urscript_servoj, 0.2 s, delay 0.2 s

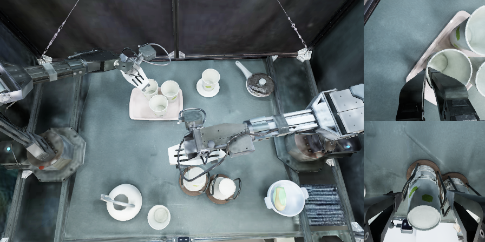R joints 7 14 -10 1 86 94, -73 -41 184, -1 -1 -100, 9 -100 1, 61. L joints 42 9 24 -8 37 7, 268 138 76, 16 -31 -94, -78 -62 7, 1. Camera -175 9 838, 34 -2 -94, -4 -100 1
servoj([0.1299, 0.2431, -0.1794, 0.0199, 1.4941, 1.6406]) # right
rq_move(1) # right
servoj([0.7365, 0.1518, 0.4196, -0.1404, 0.6475, 0.1230]) # left
rq_move(252) # left

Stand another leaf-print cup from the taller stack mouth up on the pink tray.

rq_move(0) # right
rq_move(147) # left
